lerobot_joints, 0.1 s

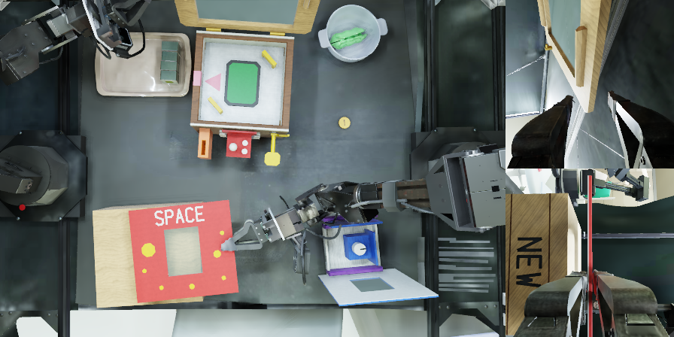R joints 8 24 38 -18 -63 -81, -142 47 144, -43 90 -2, 0 2 100, 4. L joints 66 0 47 -132 68 -47, 319 164 280, 36 -92 16, 91 31 -28, 35. Camera -10 6 886, 3 -2 -100, -1 -100 2
{"right_j1.pos": 8.3, "right_j2.pos": 24.0, "right_j3.pos": 37.5, "right_j4.pos": -18.2, "right_j5.pos": -62.6, "right_j6.pos": -81.4, "right_grip.pos": 6, "left_j1.pos": 65.9, "left_j2.pos": 0.4, "left_j3.pos": 47.5, "left_j4.pos": -132.2, "left_j5.pos": 67.9, "left_j6.pos": -46.7, "left_grip.pos": 54}

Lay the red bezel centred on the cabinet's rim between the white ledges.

{"right_j1.pos": -3.7, "right_j2.pos": 15.7, "right_j3.pos": 48.6, "right_j4.pos": -34.2, "right_j5.pos": -69.1, "right_j6.pos": -76.6, "right_grip.pos": 0, "left_j1.pos": 65.9, "left_j2.pos": 0.4, "left_j3.pos": 47.5, "left_j4.pos": -132.2, "left_j5.pos": 67.9, "left_j6.pos": -46.7, "left_grip.pos": 55}
